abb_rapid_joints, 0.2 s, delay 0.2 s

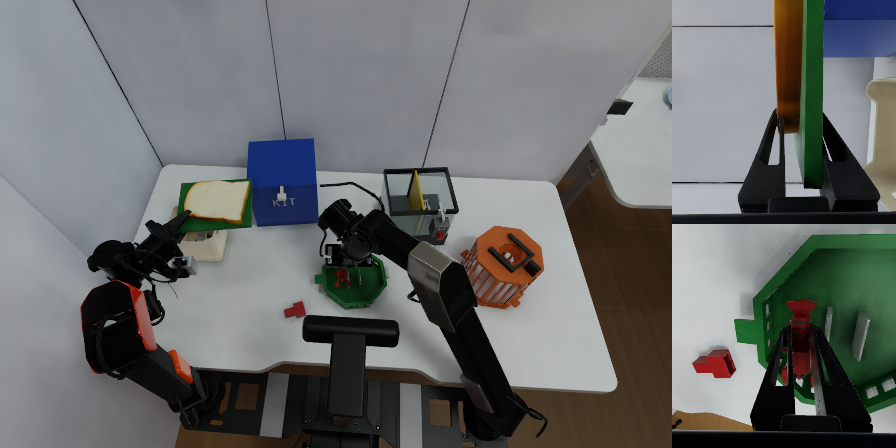R joints 49 131 -120 61 1 41, 299 18 68, 19 24 -95, 16 -96 -21, 13. L joints 31 90 -18 -76 -62 86, 327 355 205, 87 -50 0, 0 -1 -100, 18. Camera -150 5 933, 55 3 -84, 6 -100 0
T_ROB_R: MoveAbsJ [48.7,130.9,-120.3,61.2,1.5,41.1], vmax, fine, tool0;
T_ROB_R: g_MoveTo 13.3;
T_ROB_L: MoveAbsJ [30.6,90.3,-18.0,-75.7,-62.4,86.5], vmax, fine, tool0;
T_ROB_L: g_MoveTo 17.8;

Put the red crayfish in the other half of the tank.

T_ROB_R: MoveAbsJ [42.7,120.4,-123.8,65.6,-2.1,34.1], vmax, fine, tool0;
T_ROB_R: g_MoveTo 0.0;
T_ROB_L: g_MoveTo 0.0;
